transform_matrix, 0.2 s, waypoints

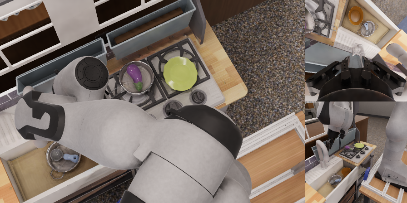R 407 153 141, 30 26 -92, -47 88 10, 42. Camera -61 124 1433, 26 -13 -96, -46 -89 0
matrix: -0.831 -0.470 0.298 0.407 -0.403 0.878 0.260 0.153 -0.383 0.096 -0.919 0.141; gripper: 0.042

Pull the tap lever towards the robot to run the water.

matrix: -0.825 -0.471 0.313 0.418 -0.412 0.879 0.239 0.145 -0.387 0.068 -0.919 0.133
